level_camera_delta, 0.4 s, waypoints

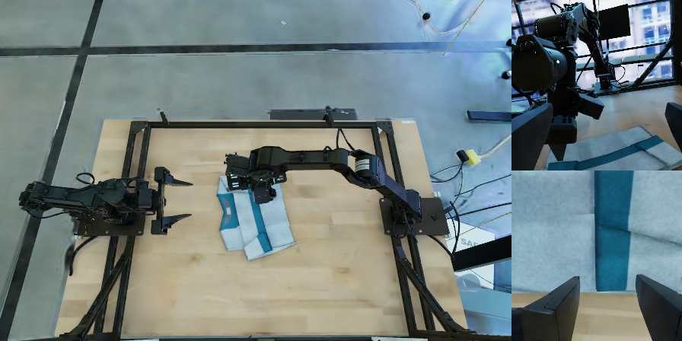R 1 986 410, -14 96 22, -97 -10 -21, 39. L -183 837 288, 100 -8 1, 2 17 -98, 80. Camera 1049, 1 91 41, 100 -1 0

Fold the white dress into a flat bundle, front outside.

R501524500500499499499 L500500500
